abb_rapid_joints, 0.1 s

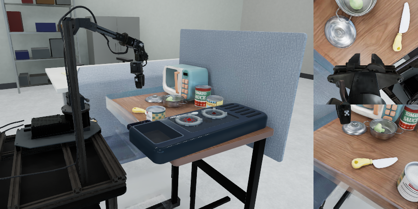R joints 14 0 20 -1 69 -129, 273 62 86, 1 -3 -100, -60 -80 2, 27. Camera -82 -849 331, 41 86 -32, 90 -43 0
MoveAbsJ [13.7,0.0,20.1,-0.7,69.0,-129.4], vmax, fine, tool0;
g_MoveTo 27.1;

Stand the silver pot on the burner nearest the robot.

MoveAbsJ [7.4,5.2,15.6,-0.7,69.0,-136.2], vmax, fine, tool0;
g_MoveTo 25.7;
